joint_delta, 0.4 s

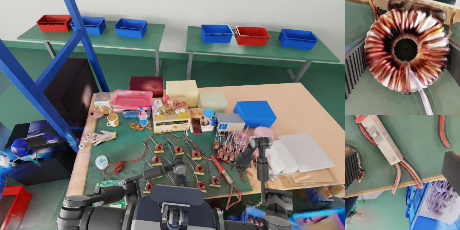R joints -58 62 88 -104 34 134 12, 455 -421 158, -1 -1 -100, -2 -100 1, 75. L joints -116 -110 157 -77 -36 101 81, 300 -48 18, -28 -14 -95, -39 92 -1, 65. Camera -114 9 1329, 66 4 -75, 9 -100 3

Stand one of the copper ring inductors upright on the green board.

R502498501502500500498500 L525501507385514533453459
